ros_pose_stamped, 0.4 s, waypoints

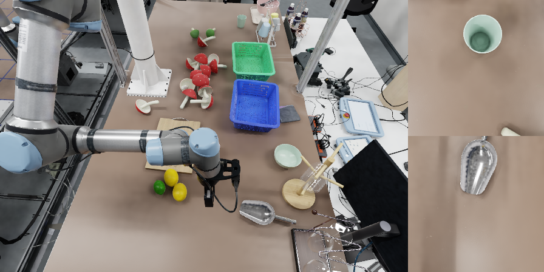R 435 -834 238, 10 -6 -99, -1 -100 5, 88. L 480 763 202, 3 -2 -100, 6 -100 3, 88. Camera 420 -1130 1011, -3 57 -82, 100 6 1
right_pose: {position: {x: 0.4349, y: -0.8343, z: 0.2375}, orientation: {x: 0.998, y: -0.006, z: 0.049, w: 0.027}}
right_gripper: {position: 0.0882}
left_pose: {position: {x: 0.4797, y: 0.7634, z: 0.2021}, orientation: {x: 0.999, y: 0.031, z: 0.012, w: 0.012}}
left_gripper: {position: 0.0876}

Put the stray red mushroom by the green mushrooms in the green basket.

left_pose: {position: {x: 0.4240, y: 0.5685, z: 0.1603}, orientation: {x: 0.992, y: 0.104, z: -0.066, w: 0.022}}
left_gripper: {position: 0.0882}
